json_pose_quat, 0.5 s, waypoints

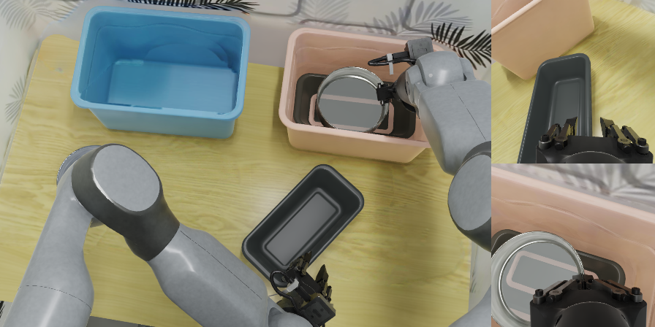R 707 -225 86, 33 12 -94, 36 -93 0, 3. L 343 -129 81, 62 -17 -77, -55 -79 -27, 37. Camera 164 -23 1226, 29 5 -96, 16 -99 0
{"right": {"position": [0.707, -0.225, 0.086], "rotation": [0.031, -0.968, -0.178, -0.175], "gripper": 0.003}, "left": {"position": [0.343, -0.129, 0.081], "rotation": [0.028, -0.881, 0.325, -0.341], "gripper": 0.037}}

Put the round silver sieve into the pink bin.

{"right": {"position": [0.706, -0.226, 0.084], "rotation": [0.030, -0.969, -0.175, -0.171], "gripper": 0.028}, "left": {"position": [0.358, -0.133, 0.064], "rotation": [0.027, -0.882, 0.325, -0.341], "gripper": 0.038}}
